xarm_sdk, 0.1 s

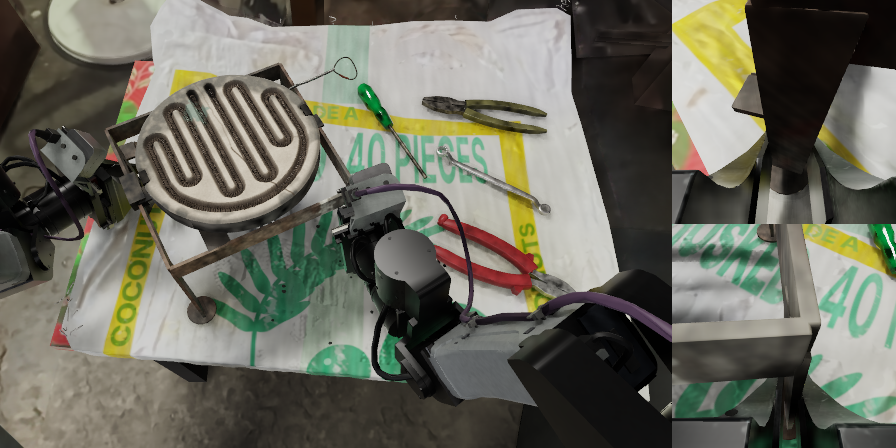R 383 -22 60, 92 34 -21, 36 -93 6, 6. L 457 280 37, 74 -65 -19, -67 -72 -15, 23. Camera 79 8 621, 45 -2 -89, -1 -100 2
right.set_servo_cartesian([383.5, -22.3, 59.7, 163.5, -77.6, 37.1])
right.set_gripper_position(59)
left.set_servo_cartesian([457.4, 280.5, 36.7, -142.0, -75.9, -80.1])
left.set_gripper_position(226)

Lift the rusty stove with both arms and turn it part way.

right.set_servo_cartesian([388.8, -19.1, 91.5, 162.5, -80.3, 38.0])
right.set_gripper_position(0)
left.set_servo_cartesian([464.0, 281.6, 67.3, -126.5, -74.4, -95.9])
left.set_gripper_position(0)
